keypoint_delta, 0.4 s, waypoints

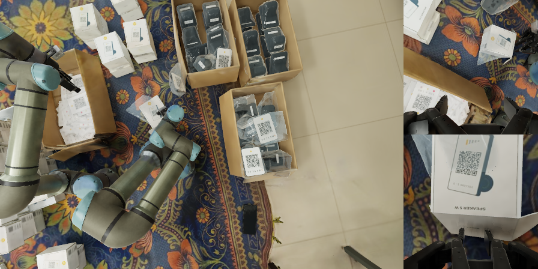R -204 1173 117, -29 95 -11, 79 30 53, 35. L -561 876 278, 21 95 -23, 67 -31 -67, 88. Camera 1240, 0 100 7, 100 0 0

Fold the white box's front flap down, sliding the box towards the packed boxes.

R496509502484495496517505517 L500500500497502503503499497
